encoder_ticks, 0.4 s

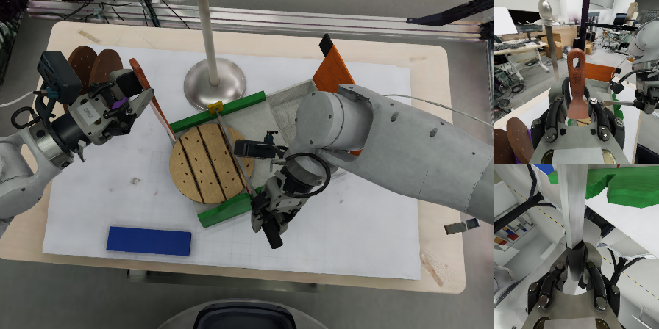R joints 15 -74 -34 -82 70 19 68, 318 25 168, -50 40 -77, 21 -80 -56, 13. L joints 72 -20 -56 -104 20 -25 9, 497 222 315, 66 -75 1, -75 -66 8, 25. Camera 192 37 906, 31 2 -95, 8 -100 0
2215,1207,1660,1116,2840,2259,2825,13,2865,1822,1408,859,2276,1766,2149,25

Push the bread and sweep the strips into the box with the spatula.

2215,1207,1660,1116,2840,2259,2825,0,2953,1845,1380,877,2354,1652,2237,0
